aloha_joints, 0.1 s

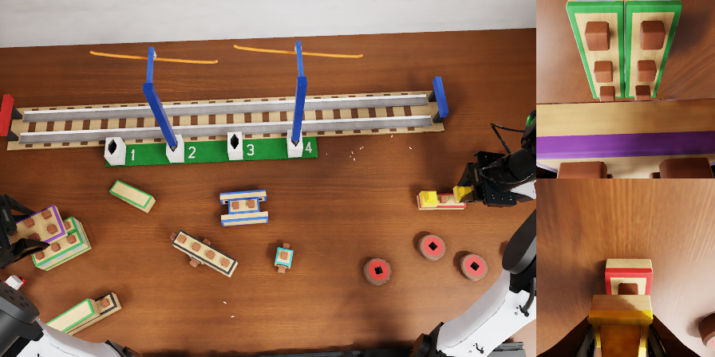R joints -30 116 83 -64 -15 60, 323 -387 51, 4 28 -96, -100 4 -3, 31. L joints 50 109 85 -77 27 -65, 259 436 118, 23 -44 -86, 89 46 0, 64. Camera 29 22 899, 37 -1 -93, -4 -100 0
[0.868, 1.908, 1.483, -1.352, 0.476, -1.143, 0.68, -0.526, 2.024, 1.455, -1.119, -0.261, 1.054, 0.33]

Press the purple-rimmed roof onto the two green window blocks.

[0.868, 1.908, 1.483, -1.352, 0.476, -1.143, 0.24, -0.523, 2.043, 1.450, -1.125, -0.256, 1.057, 0.00]
